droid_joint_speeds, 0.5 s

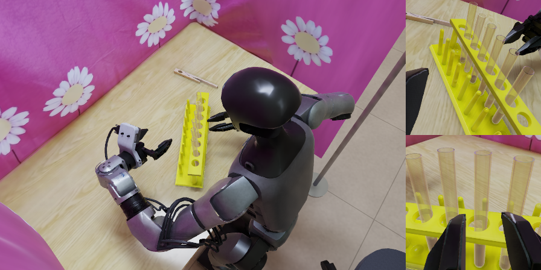R joints 10 -53 20 -33 35 -6 14, 213 -75 128, 66 73 -20, 73 -68 -6, 24. L joints -45 54 -9 2 -44 41 -77, 278 83 194, 2 -97 -26, -96 -9 28, 81. Camera -117 397 1027, 31 -41 -86, -78 -63 2

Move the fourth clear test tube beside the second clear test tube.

[-0.11, 0.23, 0.13, 0.07, -0.16, 0.01, -0.13, 0.72, 0.00, 0.00, 0.00, 0.00, 0.00, 0.00, 0.00, 0.00]
